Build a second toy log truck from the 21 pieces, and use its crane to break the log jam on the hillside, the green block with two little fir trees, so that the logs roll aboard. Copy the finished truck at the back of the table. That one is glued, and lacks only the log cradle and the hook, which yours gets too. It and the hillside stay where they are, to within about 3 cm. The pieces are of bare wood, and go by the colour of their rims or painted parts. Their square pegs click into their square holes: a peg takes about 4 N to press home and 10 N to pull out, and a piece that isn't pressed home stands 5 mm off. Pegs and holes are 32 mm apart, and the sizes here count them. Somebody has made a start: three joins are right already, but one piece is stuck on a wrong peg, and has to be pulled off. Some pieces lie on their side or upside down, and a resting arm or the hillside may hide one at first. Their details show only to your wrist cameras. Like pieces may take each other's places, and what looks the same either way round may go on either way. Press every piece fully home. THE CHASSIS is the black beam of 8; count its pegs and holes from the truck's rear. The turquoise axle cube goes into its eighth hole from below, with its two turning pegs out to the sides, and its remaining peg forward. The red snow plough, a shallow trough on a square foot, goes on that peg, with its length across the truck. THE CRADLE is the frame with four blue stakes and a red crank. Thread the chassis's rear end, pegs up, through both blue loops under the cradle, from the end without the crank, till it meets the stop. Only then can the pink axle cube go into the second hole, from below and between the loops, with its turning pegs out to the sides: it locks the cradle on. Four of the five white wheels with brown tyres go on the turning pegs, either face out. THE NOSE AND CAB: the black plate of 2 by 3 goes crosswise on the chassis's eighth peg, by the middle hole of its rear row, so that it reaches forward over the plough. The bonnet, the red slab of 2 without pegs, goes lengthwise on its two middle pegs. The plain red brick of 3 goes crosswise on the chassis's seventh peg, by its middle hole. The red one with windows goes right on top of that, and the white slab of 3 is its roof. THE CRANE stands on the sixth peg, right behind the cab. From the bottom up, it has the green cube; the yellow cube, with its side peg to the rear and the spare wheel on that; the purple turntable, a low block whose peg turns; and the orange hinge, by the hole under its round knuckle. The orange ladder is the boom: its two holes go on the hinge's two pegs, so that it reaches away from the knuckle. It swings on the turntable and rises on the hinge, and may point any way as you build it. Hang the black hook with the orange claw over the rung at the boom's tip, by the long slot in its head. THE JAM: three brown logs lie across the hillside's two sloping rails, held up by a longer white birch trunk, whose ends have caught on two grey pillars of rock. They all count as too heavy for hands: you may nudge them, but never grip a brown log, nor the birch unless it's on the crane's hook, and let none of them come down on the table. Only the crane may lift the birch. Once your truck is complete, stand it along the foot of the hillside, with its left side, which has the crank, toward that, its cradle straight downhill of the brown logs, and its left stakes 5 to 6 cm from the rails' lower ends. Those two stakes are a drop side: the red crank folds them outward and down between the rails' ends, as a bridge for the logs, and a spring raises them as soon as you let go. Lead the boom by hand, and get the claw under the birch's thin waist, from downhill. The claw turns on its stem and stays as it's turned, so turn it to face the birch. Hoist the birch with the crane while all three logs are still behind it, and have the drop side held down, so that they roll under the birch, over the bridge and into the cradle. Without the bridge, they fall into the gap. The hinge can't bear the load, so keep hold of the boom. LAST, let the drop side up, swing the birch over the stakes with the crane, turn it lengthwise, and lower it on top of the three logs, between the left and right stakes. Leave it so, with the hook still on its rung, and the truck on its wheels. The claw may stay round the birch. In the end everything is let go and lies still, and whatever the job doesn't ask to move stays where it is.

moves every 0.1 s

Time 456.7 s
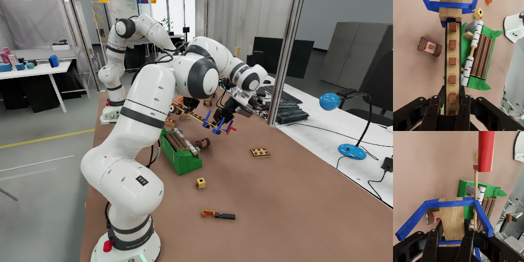C533 R524638467442581492436448443042e491547387 L488637501473584452444446437032e404532574

R496498505 L505500496
R496498505 L505500496
R496498505 L505501496
R496498505 L505501496
R496498505 L505501496
R496498505 L502500499
R496498505 L498500502500499499490
R496498505 L495500504
R496498505 L493500506
R496498505 L491500508
R496498504 L489500510
R497498503 L488499511499499498490
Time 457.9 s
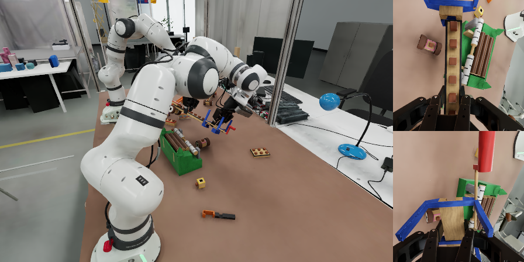C533 R524638468441580492436448443042e491547387 L487637502472584453444446437032e404531574

R499499502 L488498511
L490498510498499498490
R503500498 L492498508498498498490
R505501497 L494499507498498498490
R506501496 L495499506
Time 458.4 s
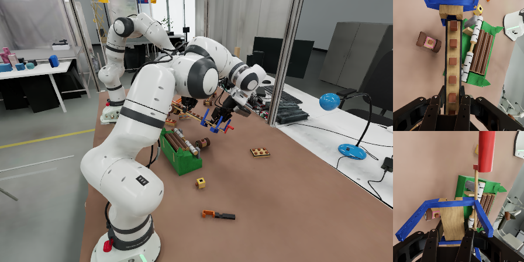C533 R522637470440580493437448443042e491547387 L485637503472583452444445437032e402530575

R506502495 L496500506
R506502495 L496500506
R506502495 L496500506
R506502495 L496499506
R506502495 L496499506
R506502495 L496499506
R506502495 L496498505
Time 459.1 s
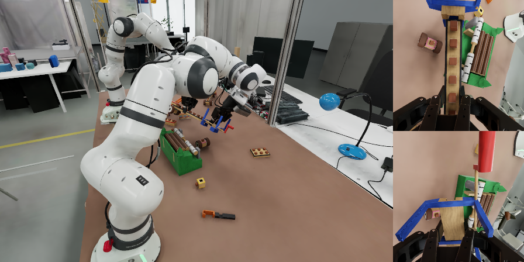C533 R522637470440580494437448443042e491546387 L485637503474583451445446437032e402530575

R506503495 L494498505
R506504495 L493498505
R506504495 L493498504
R506504495 L493498504
R506504495 L494498503
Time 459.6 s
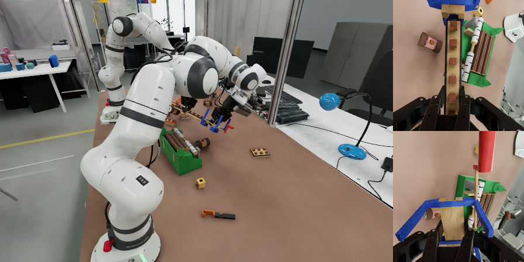C533 R522637470440580494436448443042e491546387 L484637504474583451445446437032e401529575

R506504495 L496499502
R505503496 L498499501
R503503497
R502502498
R501502499
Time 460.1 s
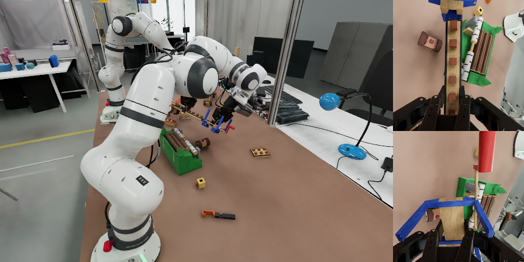C533 R523637469441580493436448444042e491546387 L484637505474583451444446437032e400528575

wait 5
L501495504
L503489507
L504484511
L503481513
L501482512
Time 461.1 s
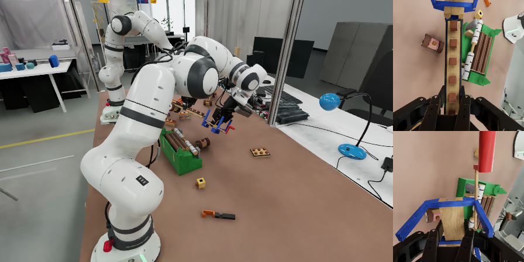C533 R523637468441580493436448444042e491546387 L486633507477584450444447437032e398527576

L500484510
L499489506501502502490
L499493503501502502490
L499496502501502502490
L499498502501502503490
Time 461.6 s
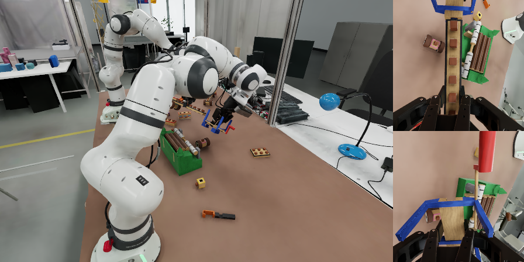C533 R523638468441580492436448444042e491547387 L486630509477584450444447437032e397526577

L499498502501502503490
L499498502501502503490
L500498502501502502490
L500498502501502502490
L501498502
L501499502
L502499502
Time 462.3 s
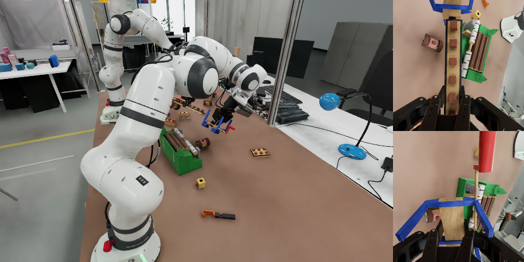C533 R523638468441580492436448443042e491547387 L485630509476583450444446437032e397526577

L502500503
L503502503
L502503503
L502504502
L502504502
L502510500502502501490
L503515498502503501490
L503522495502504501490
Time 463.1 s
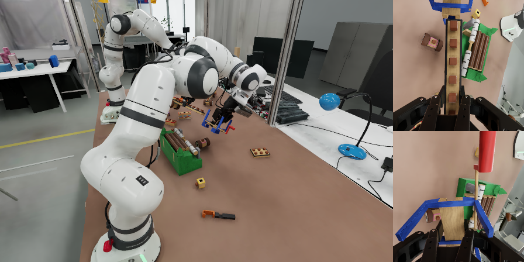C533 R523638469441580493436448443042e491547387 L485630509474583451444446438032e397527577

L503525492502504501490
L504524491502504501490
L506522491502503500490
L508520492502503499490
L508517493502502499490
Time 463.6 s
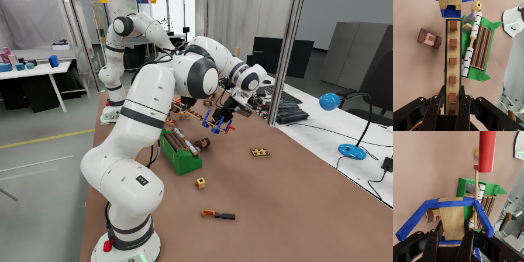C533 R523638469441581493436448443042e491547387 L483636507470583453443445439032e401529576

L509515494
L509513495
L510511494
L511510493
L511509493
